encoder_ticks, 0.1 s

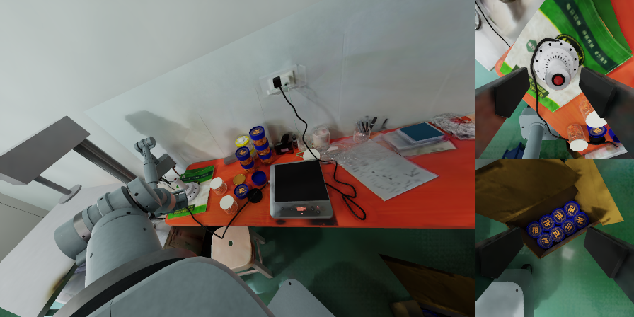R joints 115 -77 -87 -78 18 51 -6, 486 -412 -145, 42 1 -91, -3 -100 -2, 88. L joints -110 -47 21 -82 -23 114 -30, 180 963 194, -1 8 -100, 100 3 -1, 70. Base. Head 50 54. Camera 247 37 798, 30 69 -66, 68 -64 -36
3357,1175,1061,1166,2250,2623,1977,88,799,1510,2290,1111,1786,3346,1703,70,0,0,2048,2616,2663

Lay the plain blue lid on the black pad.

3357,1174,1061,1166,2250,2623,1977,87,787,1530,2290,1076,1782,3398,1683,30,0,0,2048,2616,2662
